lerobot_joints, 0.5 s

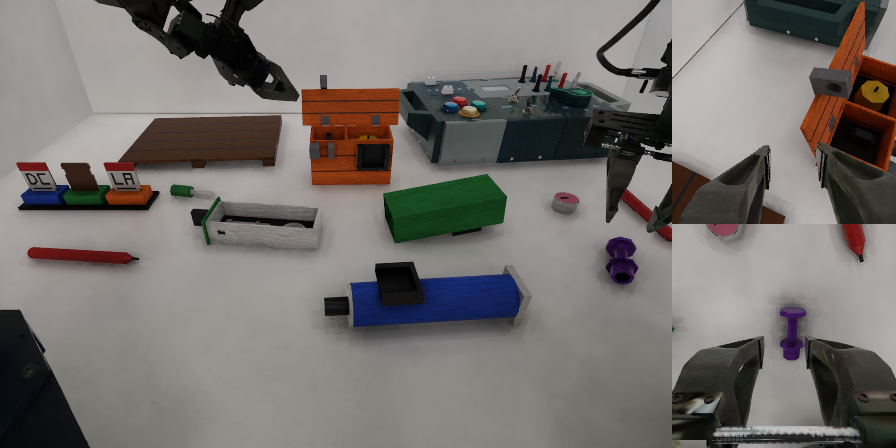R joints -1 2 54 -2 32 28, 245 -296 67, 2 0 -100, -46 -89 -1, 35. L joints -5 31 12 -79 42 118, 501 107 126, 38 -69 -61, -88 -47 -1, 29. Camera -111 29 324, 80 1 -60, 0 -100 -1
{"right_j1.pos": -1.3, "right_j2.pos": 2.0, "right_j3.pos": 53.8, "right_j4.pos": -1.9, "right_j5.pos": 32.1, "right_j6.pos": 28.3, "right_grip.pos": 51, "left_j1.pos": -5.4, "left_j2.pos": 31.5, "left_j3.pos": 12.2, "left_j4.pos": -79.2, "left_j5.pos": 42.4, "left_j6.pos": 117.7, "left_grip.pos": 43}

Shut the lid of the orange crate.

{"right_j1.pos": -2.1, "right_j2.pos": 3.1, "right_j3.pos": 55.2, "right_j4.pos": -2.1, "right_j5.pos": 30.9, "right_j6.pos": 29.0, "right_grip.pos": 51, "left_j1.pos": -5.4, "left_j2.pos": 31.5, "left_j3.pos": 12.2, "left_j4.pos": -79.2, "left_j5.pos": 42.4, "left_j6.pos": 117.7, "left_grip.pos": 42}
